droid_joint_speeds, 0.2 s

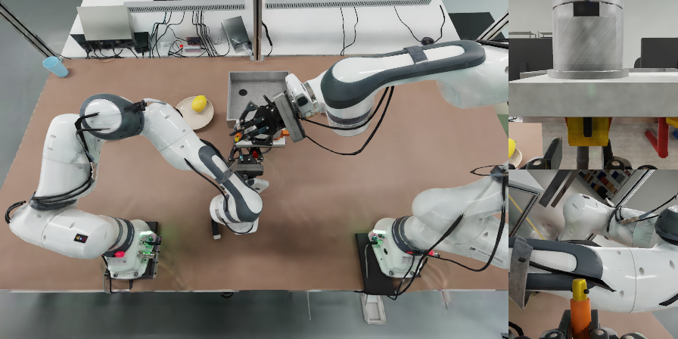R joints -37 40 105 -131 52 165 -145, 243 73 415, -29 89 -34, 61 45 66, 15. L joints -17 61 -64 -134 139 50 -139, 348 56 188, 100 2 2, 2 -100 0, 34. Camera -54 20 937, 35 1 -94, -1 -100 -1

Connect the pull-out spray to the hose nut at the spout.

[0.00, 0.00, 0.00, 0.00, 0.00, 0.00, 0.00, 1.00, -0.01, 0.00, 0.00, 0.00, 0.00, -0.01, 0.00, 0.60]
